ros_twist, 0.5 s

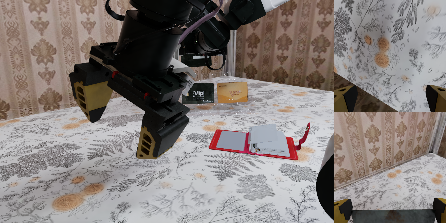R 497 -49 175, 79 -58 -17, -59 -81 2, 84. L 255 366 110, 39 11 -92, -88 -24 -40, 75. Camera -8 536 228, 69 -65 -30, -69 -73 0

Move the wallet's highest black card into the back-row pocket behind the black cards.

right_twist: {linear: {x: 0.000, y: -0.001, z: -0.002}, angular: {x: 0.01, y: 0.01, z: 0.00}}
right_gripper: {position: 0.081}
left_twist: {linear: {x: 0.000, y: -0.001, z: 0.000}, angular: {x: 0.00, y: 0.00, z: 0.00}}
left_gripper: {position: 0.076}
